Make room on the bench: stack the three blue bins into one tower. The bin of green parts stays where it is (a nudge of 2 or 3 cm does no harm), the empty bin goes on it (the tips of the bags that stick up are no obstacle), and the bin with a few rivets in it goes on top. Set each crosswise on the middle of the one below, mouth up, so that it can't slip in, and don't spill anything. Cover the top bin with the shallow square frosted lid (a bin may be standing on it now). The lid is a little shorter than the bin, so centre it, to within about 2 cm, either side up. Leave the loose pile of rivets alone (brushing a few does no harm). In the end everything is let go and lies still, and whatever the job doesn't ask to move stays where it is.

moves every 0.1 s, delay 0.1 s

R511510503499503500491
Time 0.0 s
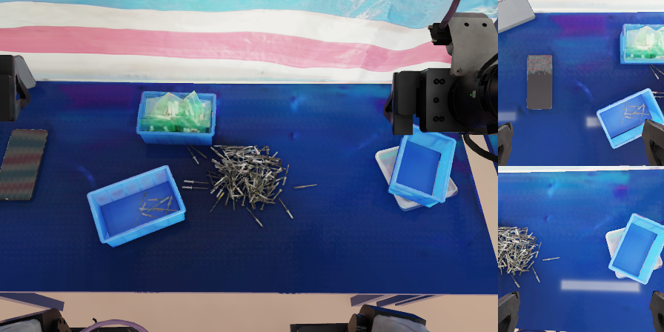C564 R560601323496589546600502505090 L426601322501589546600498502090

R523519505497506500491
R531527508496509500495
R533528511497509500490
R532528514498508500490
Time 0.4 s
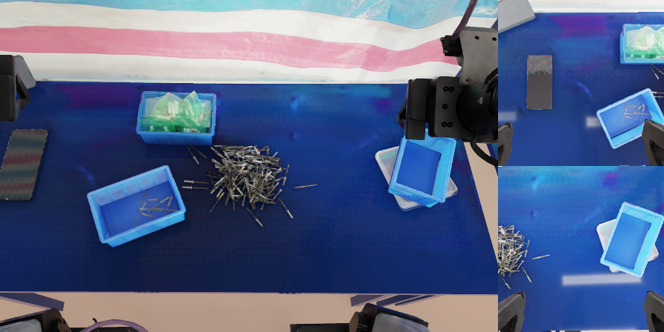C564 R567608323499591542600502497080 L426601322501589546600498502090

R532526514499507500494
R533526515499508499491
R534527514499508499491
R534527514499508499494
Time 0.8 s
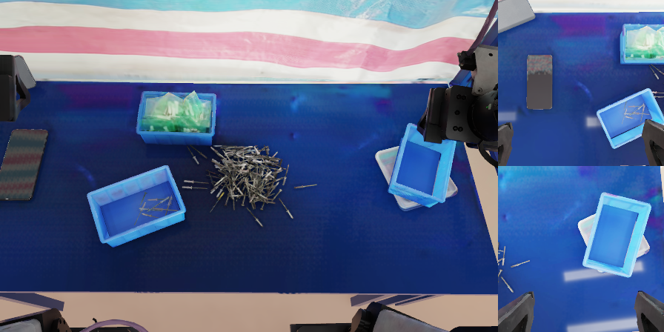C564 R577617326502593537599503487067 L426601322501589546600498502090

R536527513498508499490
R536528513498509499490
R536528512498509498494
R535529511498509498491
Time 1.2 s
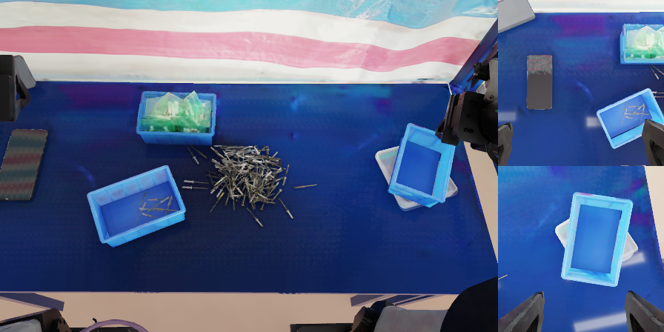C564 R588626328505594533597503477055 L426601322501589546600498502090

R536529511498509498491
R534528511498509498495
R528532509498508499500
R521532506499506499500
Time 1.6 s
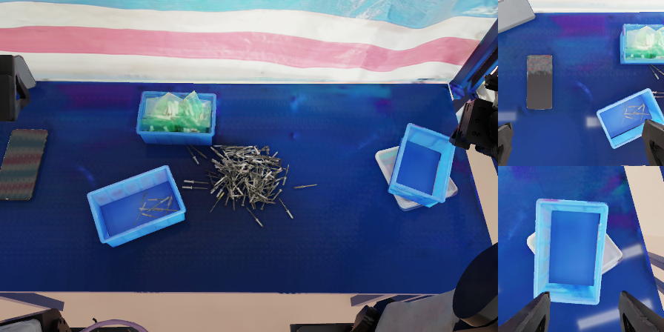C564 R598636331508595529595502469047 L426601322501589546600498502090

R516530504499505499500
R512521504500504499500
R509517505501503498500
R507516503501503498500
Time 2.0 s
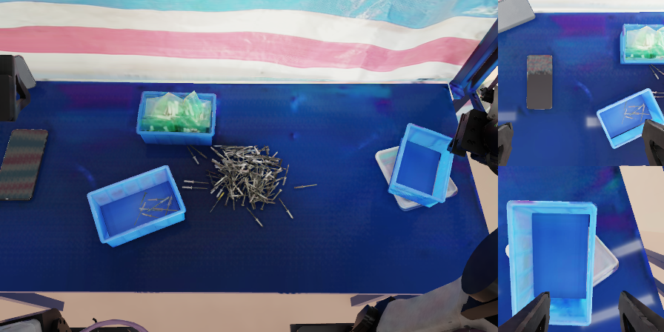C564 R601644332508596527594501466047 L426601322501589546600498502090

R505517501
R504515501
R504513501
R504513501
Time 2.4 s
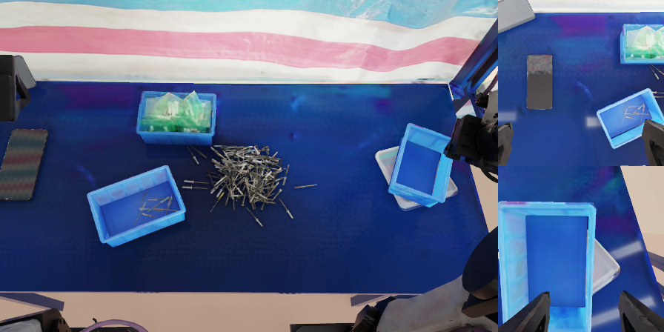C564 R602648332509596527594501465047 L426601322501589546600498502090

R504513501
R503514500
R503511500
R503507500
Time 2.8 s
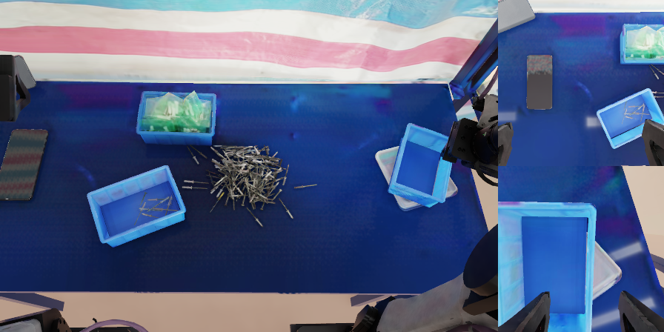C564 R602651332510596528594501465047 L426601322501589546600498502090

R503505500
R503504500
R502505499
R502505499
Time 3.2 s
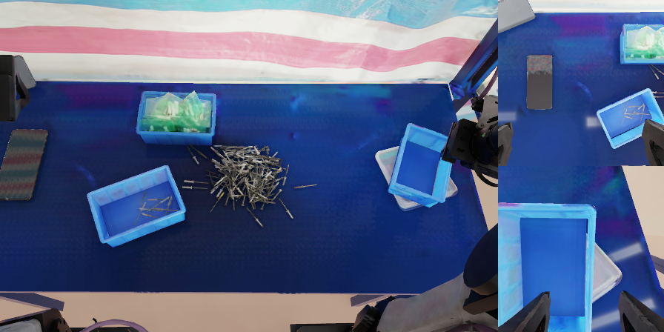C564 R602651333510595528594500465047 L426601322501589546600498502090

R502505499
R502505498
R502505498
R502505498
R502505498
R502505498
R501504498
R501503499
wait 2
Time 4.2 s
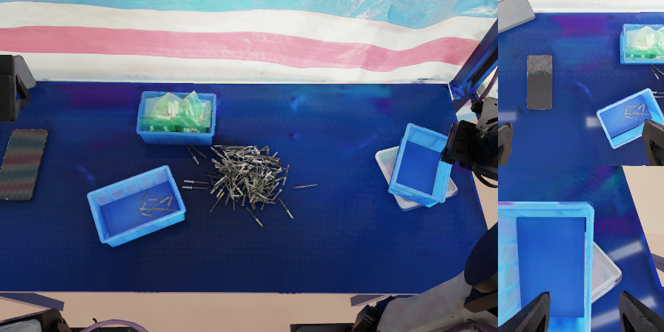C564 R603653332510596527593500464047 L426601322501589546600498502090

hold
R502514499
R503529498500502500500
R503540498
R503541501
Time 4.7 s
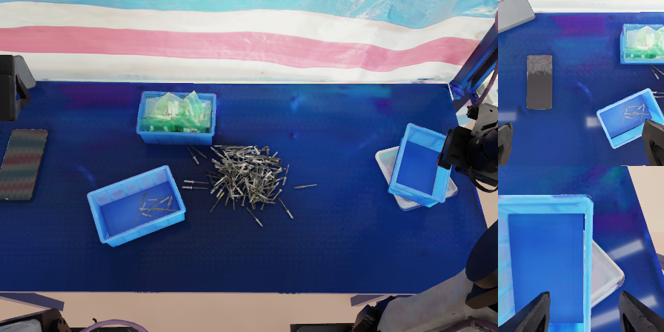C564 R602658331509596526593501463047 L426601322501589546600498502090

R505526506503501499500
R506514508504500498500
R506503509505500497460
R504499506503500498460
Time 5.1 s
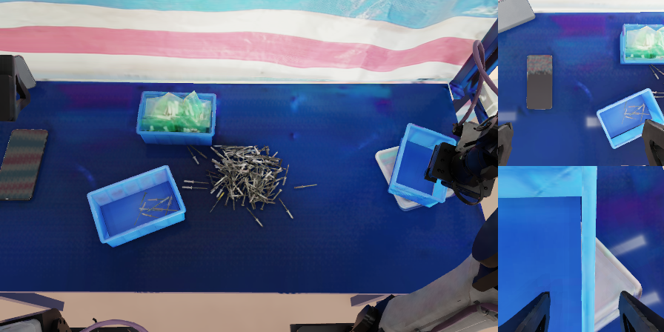C564 R603668330509596525593501462037 L426601322501589546600498502090

R502499503502500499473
R501498502501500499495
R501499502
R501499502
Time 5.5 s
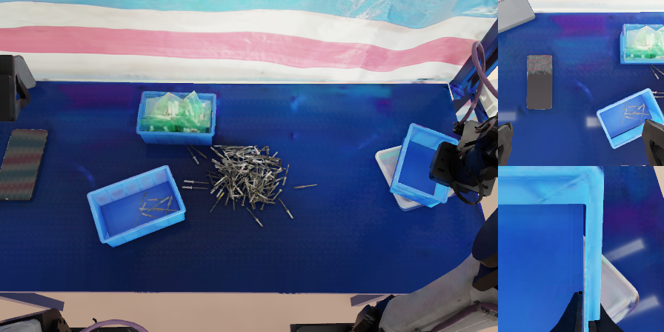C564 R603668331511596526592500462002 L426601322501589546600498502090

R500499502
R497484502
R494469503
R491455504501499500499
R494456505
R481460509503497499499
R467470508501496500499
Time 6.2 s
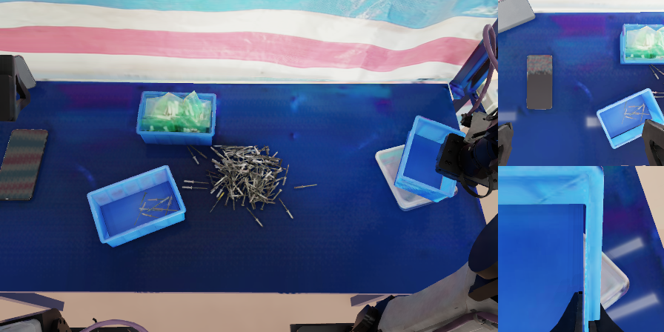C564 R603661331511596526592500461002 L426601322501589546600498502090

R456473509500495501499
R467476507501496500499
R469476507502498499499
R467477508503498499499
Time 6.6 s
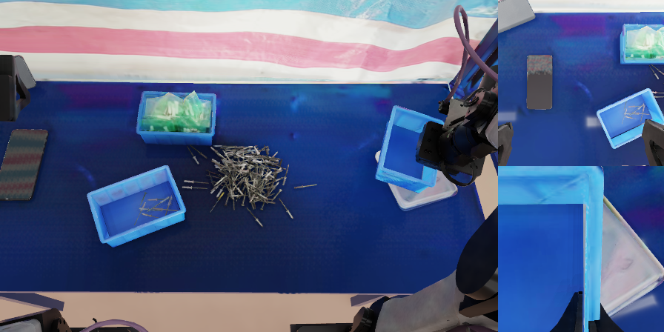C564 R591657334508596525594501467002 L426601322501589546600498502090

R460476510503498499499
R466478509503497499499
R468479508502498500499
R467479508502499499499
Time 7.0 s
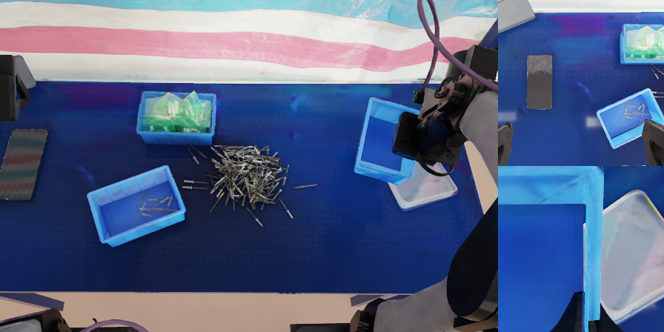C564 R580654337507596526596501471002 L426601322501589546600498502090

R461476511503498499499
R468476510504498499499
R469475510504499499499
R468475510504499499499
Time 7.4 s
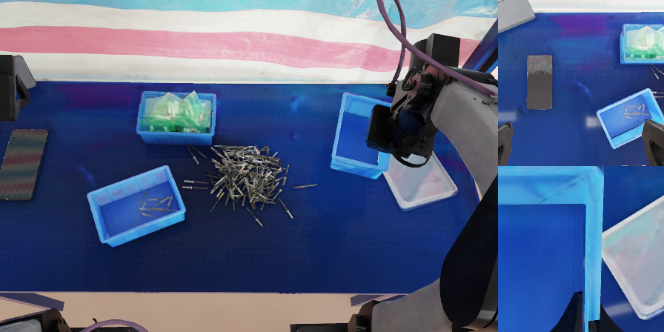C564 R568653339506597524597500475002 L426601322501589546600498502090

R461474512504498499499
R467478510504498500499
R468481509503499500499
R467484509502499499499
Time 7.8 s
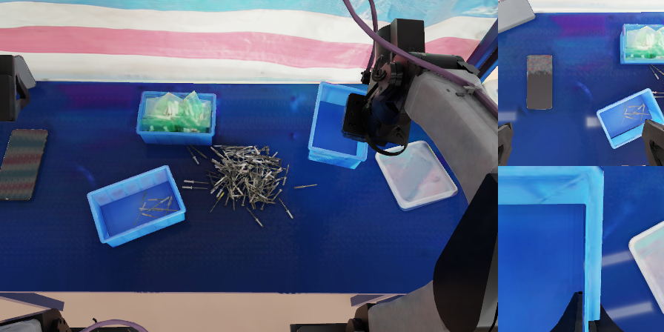C564 R557649342505596527598500479002 L426601322501589546600498502090

R461484511502498499499
R466487510
R468489508501499500499 L505511495497497499489
R467490509501499499499 L511523490494493499489
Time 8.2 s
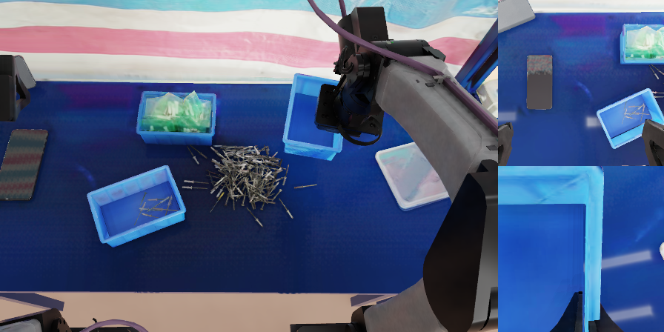C564 R546647345504596528598500482002 L426601322501589546600498503088

R461489511501498499499 L515533484492490499494
R466490509 L511524486494491500500
R467491508501498499499 L507521487496488500488
R467491508501498499499 L507522488496487500488
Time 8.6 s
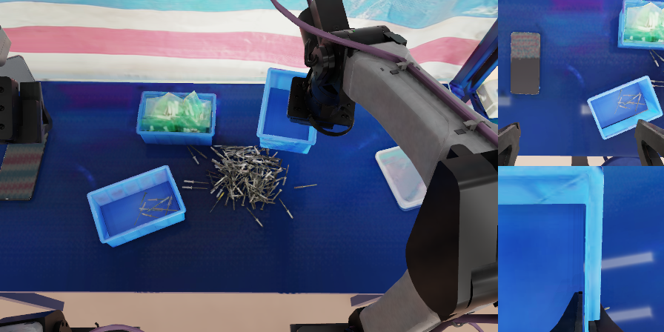C564 R535646348504596527599500486002 L431610318500593538600496508077

R461491511 L512531484493486500493
R466491508502498499499 L509523488494489500500
R467491508501498499499 L507523488495487501489
R467491508501498499499 L507525487495486501489
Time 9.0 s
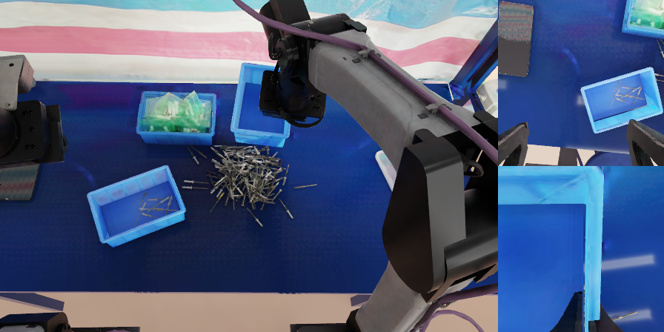C564 R523646351503596527599500489002 L435619314498595531598496517066

R460491511502497499499 L511532483493486500494
R467492506501497499499 L507523486494488500500
R467493505501497499499 L506523488495488501489
R466492507501498499499 L507524488495488501489
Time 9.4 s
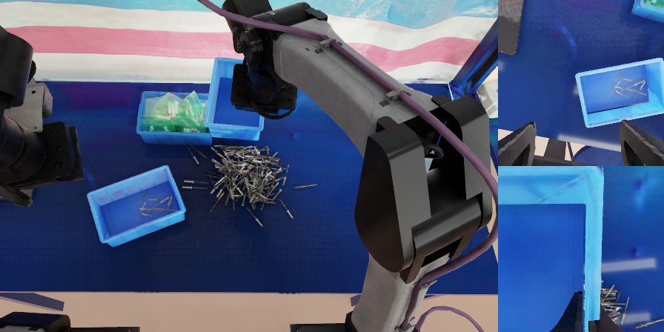C564 R512646354502596528600500493002 L439628310497597524596497527055

R459492510501497499499 L510532484493488501494
R466493506501497499499 L506524487495489501500
R467494504500497499499 L502523491497491502500
R470494503500498498499 L500522494498492502500
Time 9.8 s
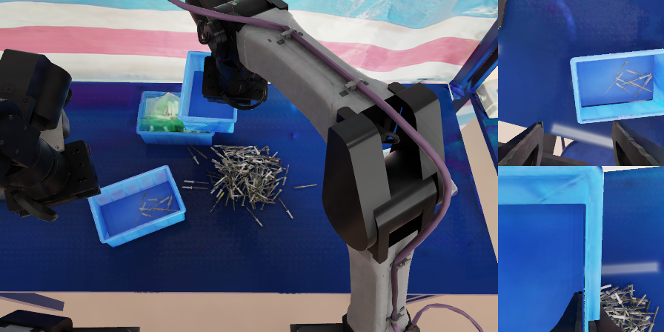C564 R500646357501596528600500497002 L443636306496598517594498535047

R468493506501498499499 L500525494498494502500
R470495503501497498499 L499522495498495502500
R481496499 L498514497499496502500
R489500500 L497513498499498502500
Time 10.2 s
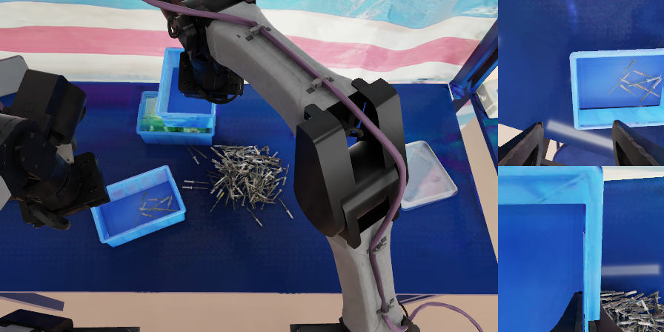C564 R490646360500596529600500500002 L444643305495599515592498540047

R495503500 L497514497499499503500
R495505501 L497517495498499503500
R493505501 L497515495498499503500
R492505501 L497513497498499503500
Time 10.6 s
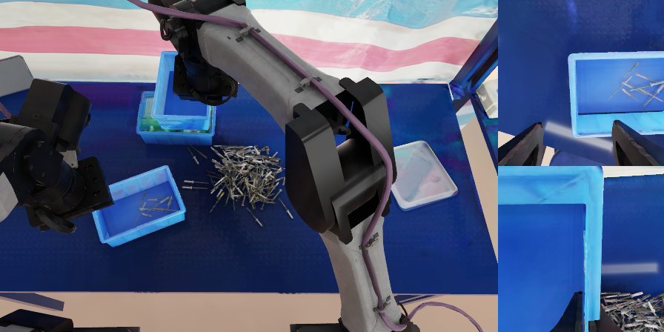C564 R489648360501596527600499499002 L444647305495599516591498541047

R491505501 L496512497498499503500
R492506501502498500499 L496513496498499503500
R493508501 L496513495498500503500
R494507500 L496510495498500503500
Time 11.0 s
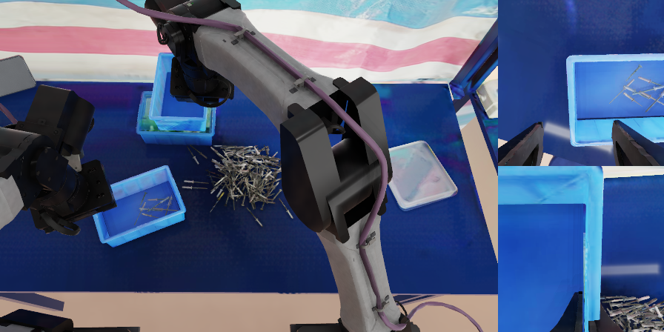C564 R488650360501596528600499499002 L444650305495599516591498541047

R494504500 L496506495498500503500
R495501500 L496504495498500503500
R495500499 L496504494497500503500
R496500499 L496504494497500503500
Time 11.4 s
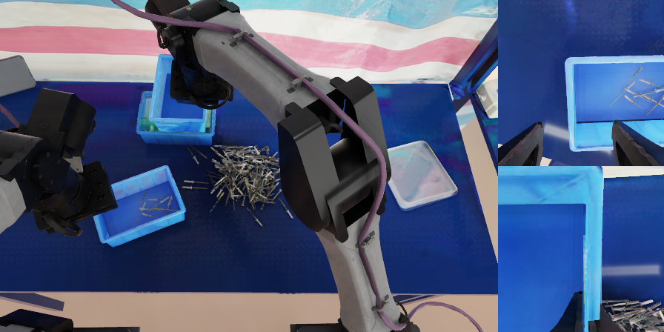C564 R487651361500596528600500499002 L444651306496598517591497541047

R496500499 L496504493497500503500
R496500499 L496504493497500503500
R496500499 L496504493497500503500
R496500499 L496504493497500503500
R496500499 L496504493496500503500
R496500499 L496503494497500503500
R497499500 L497502495498500502500
R499499501 L498502496
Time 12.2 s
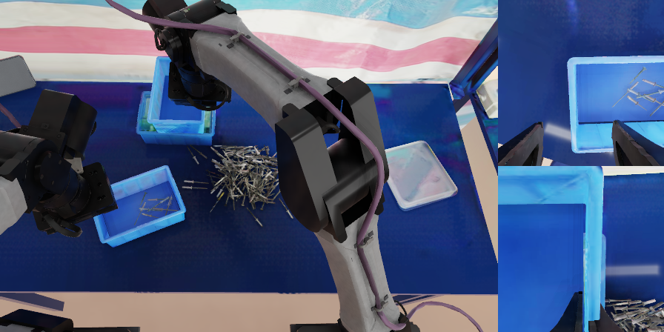C564 R487652360501596528600499500002 L444651305494599516591499541047

R500498502 L498502496
R500498502 L498501497
R500498502 L498501497
R500498501 L498501497
R500498501 L498500497
R500498501 L498500497
R500498501 L498500497
R500498501 L498500497
R500498501 L498500497
R500498501 L499500497
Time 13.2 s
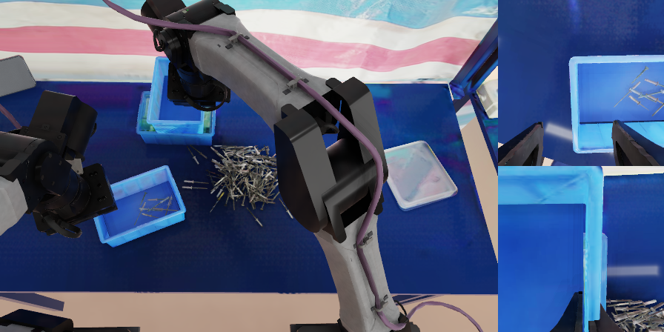C564 R486652360501596529600499501002 L444652305494599516591499541047

R500498501 L499500497
L499500498
L500500498
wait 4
R497505501500499500499
R494511502500497500499
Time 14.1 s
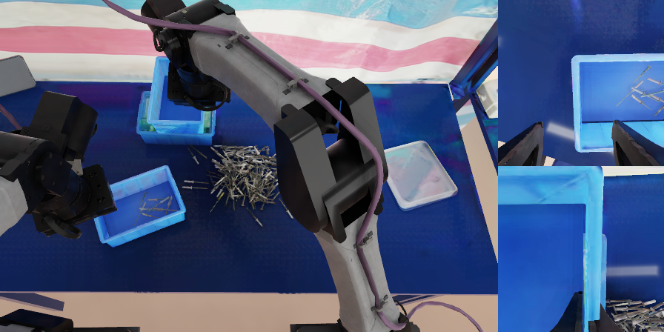C564 R486652360501596529600499500002 L444652305493599515591500541047

R494515502
R495518501
R498515499
R499512498
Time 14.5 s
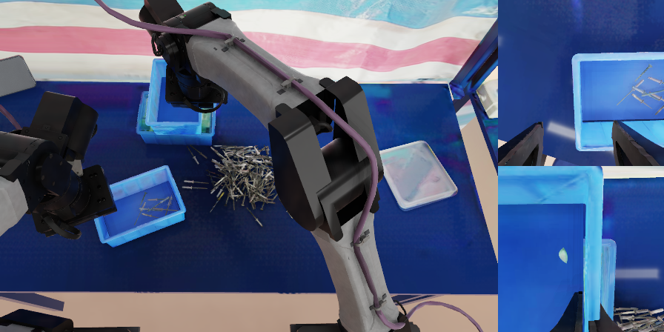C564 R485655361500596530600499502002 L444652304493599515591500541047

R500508498499499500537
R500507498499499500537
R501507497499499499525
R501507496
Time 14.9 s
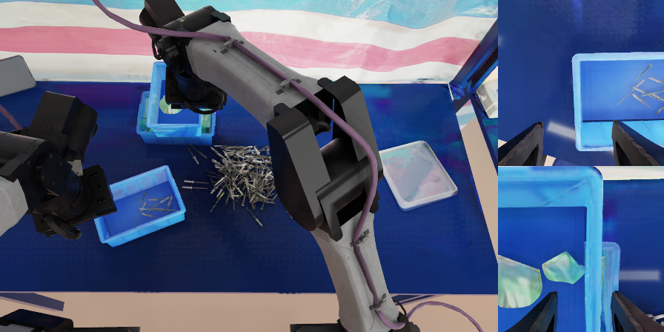C564 R485656362499595531600500503037 L444652304493599515591500541047

R502507496
R502506496
R502491496
R503477496
R502467496
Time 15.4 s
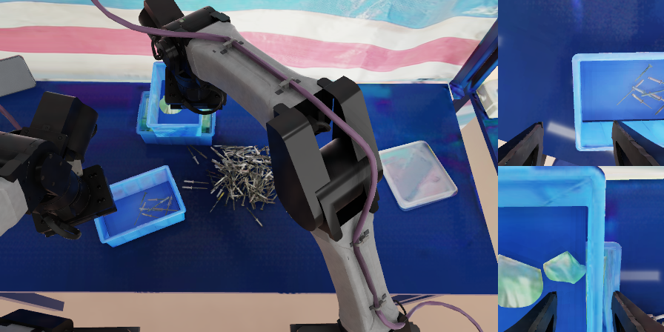C564 R484655362499595531600500503037 L444652304493599515591500541047

R502460496 L501512501500499500500
R505460493496500498500 L502523501
R507466490495500497500 L502529503500498500500
R519473488493501496510 L502529507
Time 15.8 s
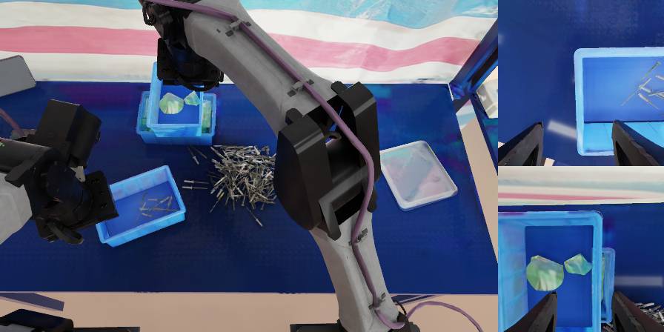C564 R482639364496594535600503503037 L444656303493599513591501541047

R530478486492503495510 L502528510
R536479487491504495506 L502527511503499499500
R544483490492506497515 L502520510503500500500
R550486492493507498515 L502513511503500500500
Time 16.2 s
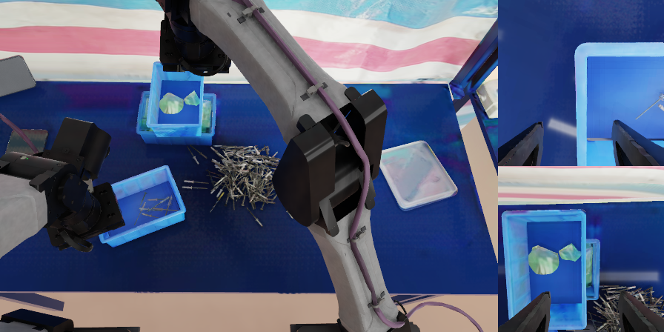C564 R487630362499595532600501501049 L444665302492599511591502542047

R553491490493507499508 L502508510504500499500
R540486489495505501500 L501506508
R538480490498504503508 L500505505501500500460
R538481491498504503508 L500503504501500500460
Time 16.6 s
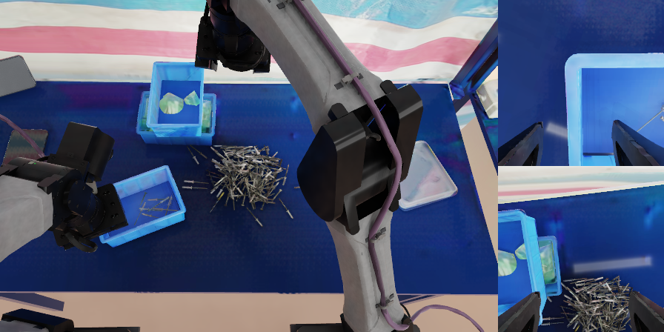C564 R502630362505596526600497493062 L444668303492599514591501542037

R544485490497505503505 L500502503500500500473
R536486493498505503500 L500502503
R537489493498505503500 L500502502
R537490492498504504500 L500502502
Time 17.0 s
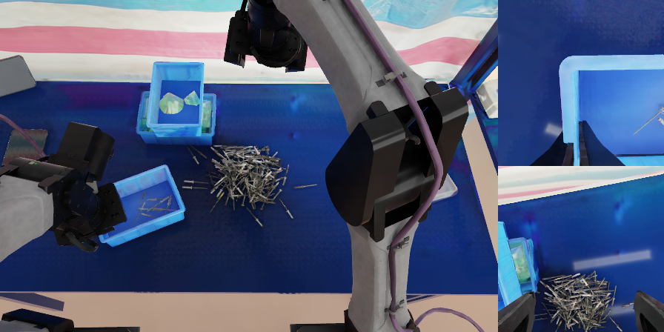C564 R515627361506597524599497486068 L444668304493599514591501542002

R543492491498505504500 L500502502
R535490493499504504500 L500502502
R535489494500505504500 L500502502
R535490494500504504500 L500502502
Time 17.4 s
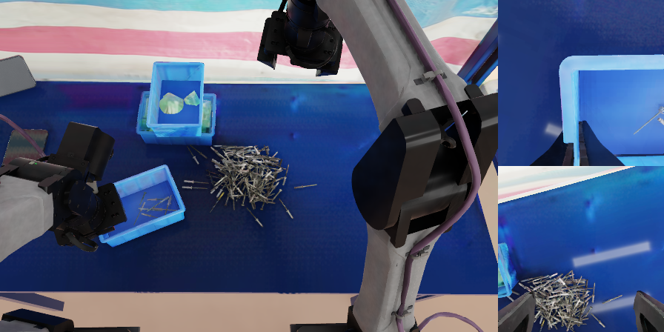C564 R527627360507598521598498480068 L444668304493599514591501542002

R540492492499505504500 L500502502
R533492493499504504500 L500502501
R535491493500504503500
R535492492499504503500
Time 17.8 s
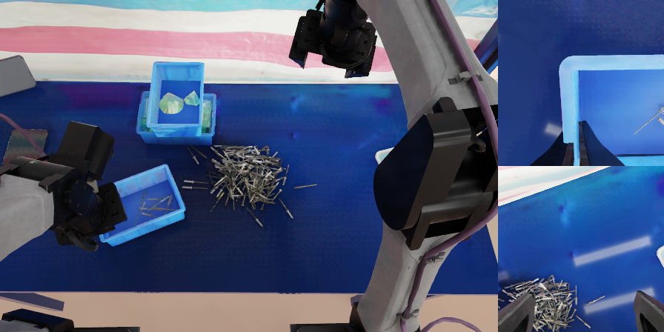C564 R540626360507598519596498473068 L444668304493599514591501542002

R540493491499505504500
R533492492499504504500
R534492490499504503500 L500487502
R533492490499503503500 L500472504
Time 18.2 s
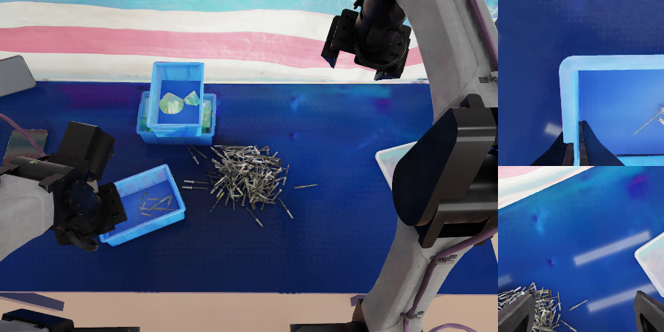C564 R552626360508598518594498467068 L444668304493599514591501542002

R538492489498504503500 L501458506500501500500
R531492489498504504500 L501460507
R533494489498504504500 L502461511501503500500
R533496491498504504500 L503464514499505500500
